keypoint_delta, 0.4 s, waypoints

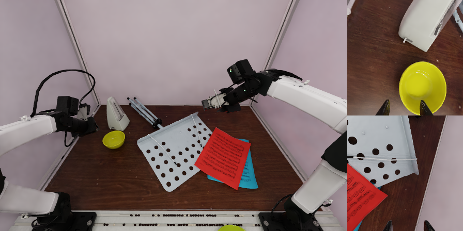R 203 390 545, -32 79 52, -26 -60 76, 34. L -383 509 520, 7 77 63, 95 -25 19, 34. Camera 649, 0 63 78, 100 -1 0

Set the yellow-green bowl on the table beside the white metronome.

done
